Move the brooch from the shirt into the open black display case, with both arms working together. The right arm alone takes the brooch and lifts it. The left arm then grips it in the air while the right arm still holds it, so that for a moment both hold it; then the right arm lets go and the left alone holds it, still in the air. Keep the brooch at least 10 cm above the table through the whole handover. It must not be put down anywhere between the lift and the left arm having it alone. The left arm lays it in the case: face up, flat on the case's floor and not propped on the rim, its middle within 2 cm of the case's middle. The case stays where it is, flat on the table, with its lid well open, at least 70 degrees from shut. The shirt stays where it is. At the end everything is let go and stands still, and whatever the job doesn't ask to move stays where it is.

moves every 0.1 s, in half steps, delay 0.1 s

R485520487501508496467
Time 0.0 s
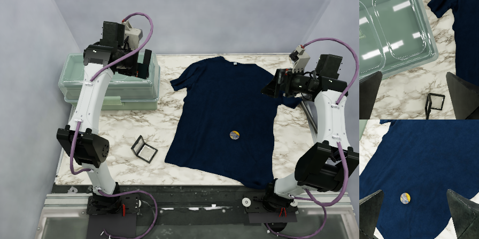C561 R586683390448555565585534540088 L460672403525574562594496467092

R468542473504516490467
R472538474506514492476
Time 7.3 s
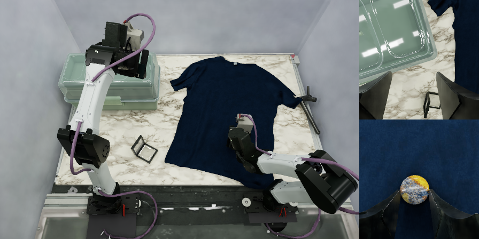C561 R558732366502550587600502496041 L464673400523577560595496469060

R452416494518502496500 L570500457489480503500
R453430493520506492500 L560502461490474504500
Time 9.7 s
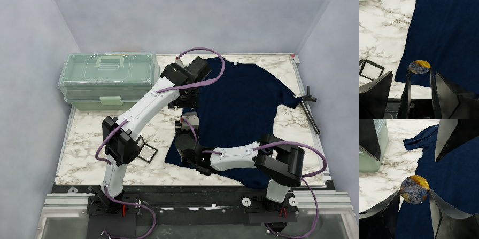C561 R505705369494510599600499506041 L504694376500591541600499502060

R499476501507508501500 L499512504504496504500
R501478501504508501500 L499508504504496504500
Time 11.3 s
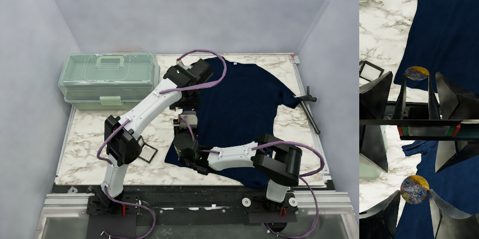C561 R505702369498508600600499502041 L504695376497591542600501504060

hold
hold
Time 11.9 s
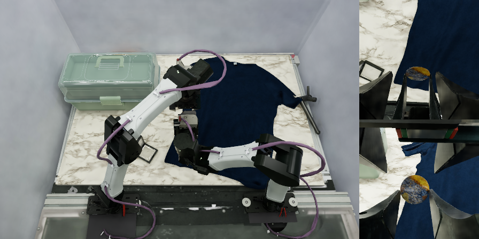C561 R505701369498508600600499502041 L504696376497591542600502504060

hold
L501504499
L501510499
L503518497
L504524496
L507516499
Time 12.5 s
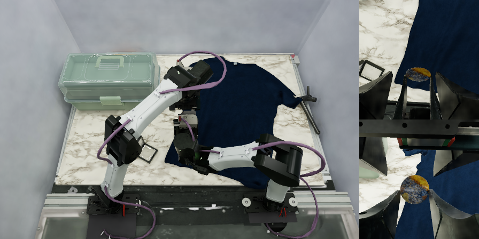C561 R505701369497508600600499503041 L503699376495592540600504504060

L511508500504502493500
L513502502506502492500
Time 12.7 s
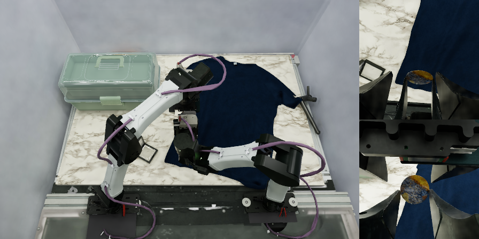C561 R505701369497508600600499503041 L504700376495592540600504503060

L513504499504500493500
L513500499506500492500
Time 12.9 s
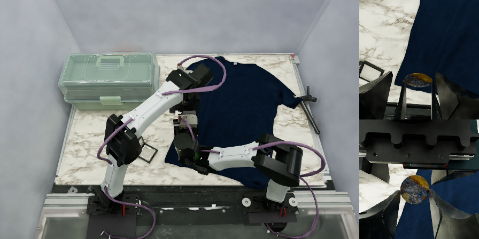C561 R505701369497508600600499503041 L504702376495592539600504503060

L516496499506500492500
L511498497506500492500
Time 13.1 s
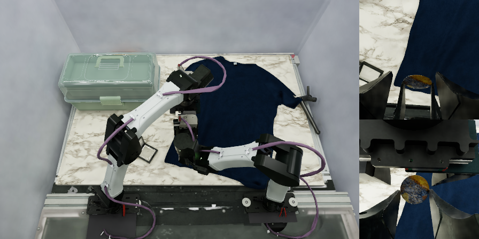C561 R505701369497508600600499503041 L504703375495592540600504503060

L510492499506500492500
L510490499506500492500
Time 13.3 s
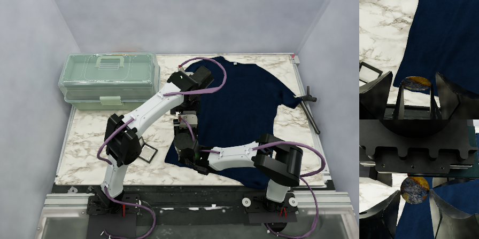C561 R505701369497508600600499503041 L504704375495592540600504503060

L510486499506500492500
L508482500506500492500
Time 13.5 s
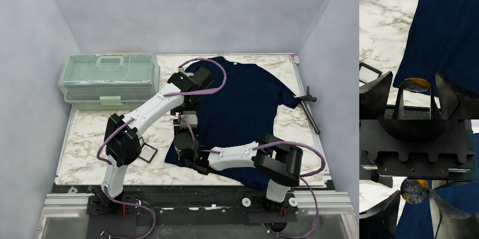C561 R505701369497508600600499503041 L505705376495592540600504503060

L507484499504500493500
L507482499504500493494
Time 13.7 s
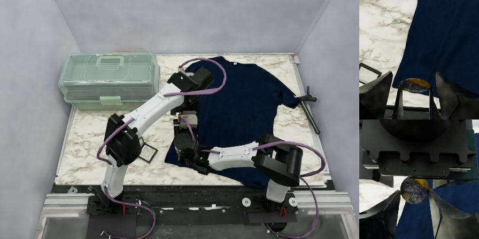C561 R505701369497508600600499503041 L505704376495591540600504503060

L506484497506500494494
L506490497504500496488
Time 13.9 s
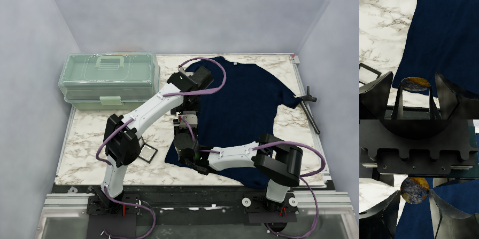C561 R505701369497508600600499503041 L505703376497591541600502503055

L504496499501500499488
L501502501500500500488
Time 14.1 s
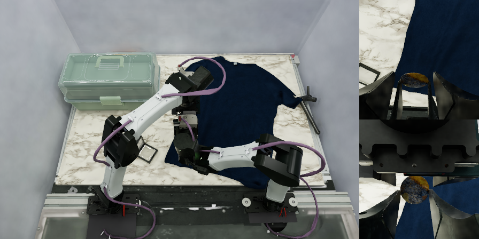C561 R505701369497508600600499503041 L506702375498590543600501503047

L500506503499500501488
L500506503499500501488
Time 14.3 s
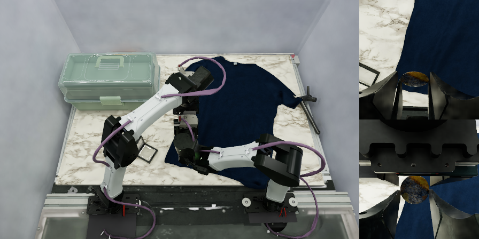C561 R506701369498508600600499502041 L505702375498590543600501503042

L500506503499500501488
L500506503499500501494
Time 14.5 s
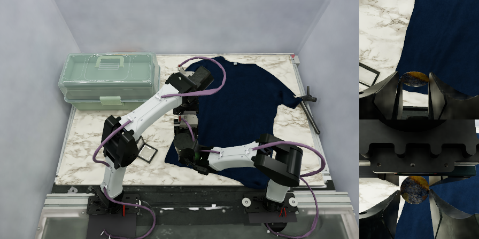C561 R506701369498508600600499502041 L505702375498590543600501503042

L500506503499500501494
L501504501499500501494
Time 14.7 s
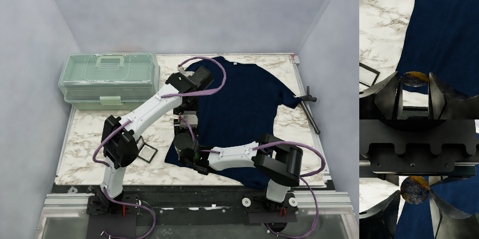C561 R506701369498508600600499502041 L505702375498590543600501503042

L501504501499500501504
L501504501
L501504501
L501504501
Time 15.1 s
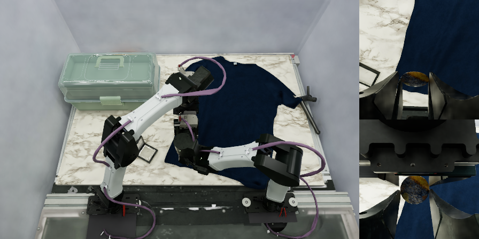C561 R506702369498508600600499502041 L505702375498591542600501503042

L501504501
L501504501
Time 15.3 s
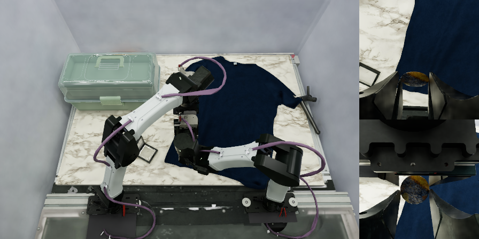C561 R506702369498508600600499502041 L505702375498591542600501503042

hold
R499500499500500500523
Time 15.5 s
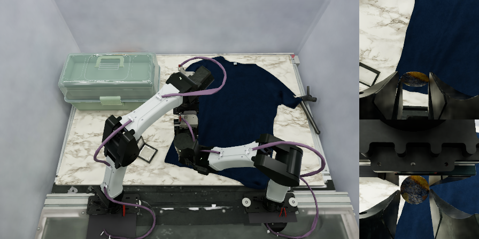C561 R506702369498508600600499502043 L506702375498591542600501503042

R499500499500500500523
R499500499500500500519
